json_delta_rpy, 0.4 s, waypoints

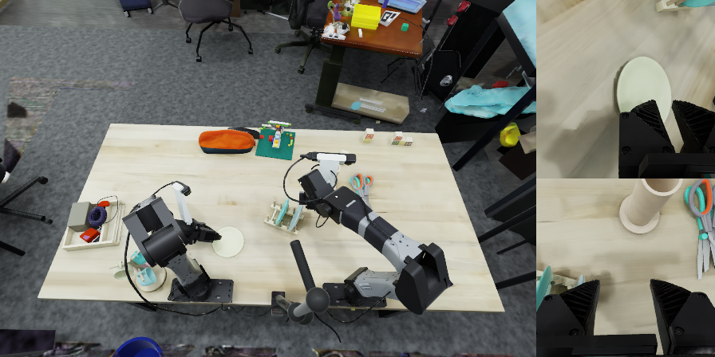R 289 -135 151, 58 -12 -81, -7 -99 10, 60. L 177 215 66, 14 -80 -58, -55 -55 63, 20. Camera -176 46 1004, 53 0 -85, 3 -100 2

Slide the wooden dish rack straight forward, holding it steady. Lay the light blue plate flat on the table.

{"right": {"position": {"x": -17.2, "y": 28.8, "z": 23.9}, "rotation": {"roll": -0.9, "pitch": 7.0, "yaw": -14.9}, "grip": 0.49}, "left": {"position": {"x": 31.4, "y": -53.0, "z": 7.8}, "rotation": {"roll": -1.8, "pitch": -19.1, "yaw": -9.5}}}
